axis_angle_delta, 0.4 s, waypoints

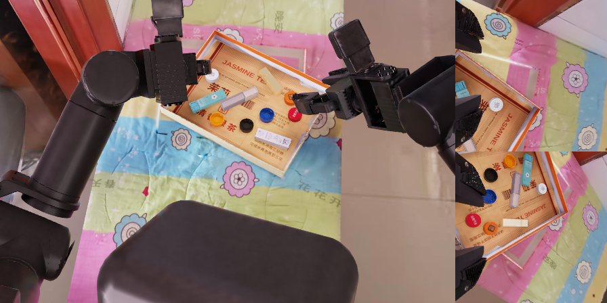R 565 -112 136, 49 41 -77, 64 -77 0, 54. L 580 156 139, 54 11 -84, 20 -98 0, 56. Camera 51 3 1002, 39 4 -92, 10 -99 0

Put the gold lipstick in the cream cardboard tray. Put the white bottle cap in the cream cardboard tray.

right position: -2.8 -2.6 0.2; rotation: -0.34 0.76 -0.56 0.1; gripper: 6.0
left position: -2.9 2.9 -0.1; rotation: 0.12 -0.59 0.80 0.3; gripper: 6.0
